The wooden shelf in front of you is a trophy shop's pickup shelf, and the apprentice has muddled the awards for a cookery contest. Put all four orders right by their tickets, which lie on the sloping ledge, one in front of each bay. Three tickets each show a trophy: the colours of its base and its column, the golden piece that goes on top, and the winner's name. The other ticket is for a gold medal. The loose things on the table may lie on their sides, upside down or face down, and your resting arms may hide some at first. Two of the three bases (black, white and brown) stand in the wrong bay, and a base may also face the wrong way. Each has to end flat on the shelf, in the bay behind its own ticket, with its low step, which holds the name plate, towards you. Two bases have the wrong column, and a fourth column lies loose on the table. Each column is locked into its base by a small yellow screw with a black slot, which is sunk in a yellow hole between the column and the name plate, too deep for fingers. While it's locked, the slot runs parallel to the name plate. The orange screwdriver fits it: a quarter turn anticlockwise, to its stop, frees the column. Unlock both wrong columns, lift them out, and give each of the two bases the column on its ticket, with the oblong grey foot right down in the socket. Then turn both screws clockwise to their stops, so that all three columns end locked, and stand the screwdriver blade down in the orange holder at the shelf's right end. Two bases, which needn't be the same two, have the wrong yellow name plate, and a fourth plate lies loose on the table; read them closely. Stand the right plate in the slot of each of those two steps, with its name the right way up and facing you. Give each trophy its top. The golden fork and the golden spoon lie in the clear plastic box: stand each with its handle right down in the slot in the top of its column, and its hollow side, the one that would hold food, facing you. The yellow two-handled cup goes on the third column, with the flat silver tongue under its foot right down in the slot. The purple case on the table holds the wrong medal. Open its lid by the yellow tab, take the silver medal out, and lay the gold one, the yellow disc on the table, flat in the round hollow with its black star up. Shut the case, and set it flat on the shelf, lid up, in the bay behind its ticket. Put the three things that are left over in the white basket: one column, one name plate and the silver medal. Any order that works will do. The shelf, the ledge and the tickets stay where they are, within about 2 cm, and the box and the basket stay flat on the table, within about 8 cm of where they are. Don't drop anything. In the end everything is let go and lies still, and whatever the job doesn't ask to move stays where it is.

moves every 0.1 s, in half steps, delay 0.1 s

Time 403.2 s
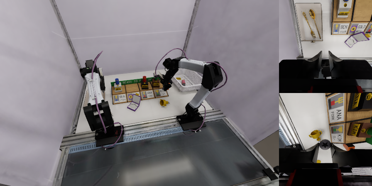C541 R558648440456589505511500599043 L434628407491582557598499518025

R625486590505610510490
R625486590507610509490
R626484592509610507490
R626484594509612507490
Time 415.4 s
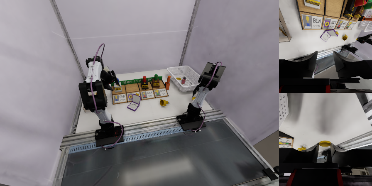C541 R620669425486598514577520439043 L461629419543583536580447527060

R363440499578430533490 L645466544464500399500
R360440508582428534490 L626468536469500411500
R360436512584430534490 L609476526470502421500
R363434515586432534490 L581486510472502438500
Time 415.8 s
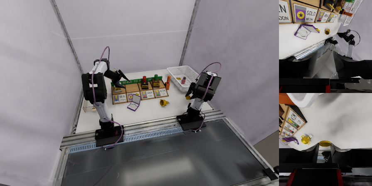C541 R602662425465585540585546476043 L480627427574563524553424537060

R365430519588434536490 L561490504477502452500
R368428523588436534490 L544490498482502464500
R372424529590438533490 L534492495485502469500
R382424526587442530490 L525494492486504475500
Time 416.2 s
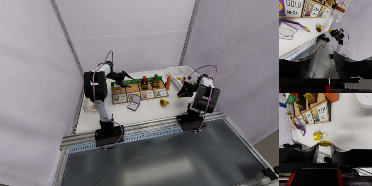C541 R580655426436556552575559529043 L489626429584549521537418544060

R390424523581446530490 L519498488486504481500
R405426519575454527490 L513502485487506485500
R415426518571458525490 L510502483489506487500
R428428519565464524490 L510502483489506489500
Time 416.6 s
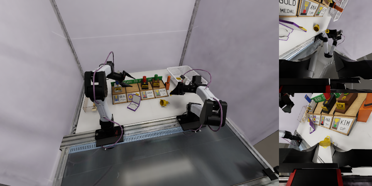C541 R565650426418533547557554562043 L490626430586547520534418545060

R433426519564468522490 L510500481491504489500
R436426522560476520490 L508502483491504491500
R438430526556482521490 L507502485493502493500
R425430529548488519490 L503496494
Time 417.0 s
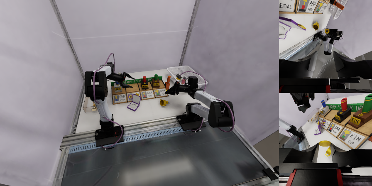C541 R552645425407513534536542583043 L491626428588544517532418547060

R411426537542494520490 L502496496
R389418533536496523490
R377412534535498525490
R367402541533500527490
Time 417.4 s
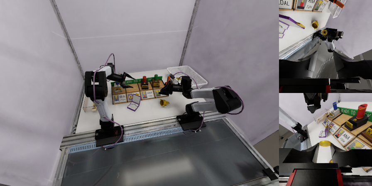C541 R536646423402509519521540589043 L491626428589543516531418548060

R362386550535500529490
R366380551535502531490
R374386544533502531490
R395400538527502530490
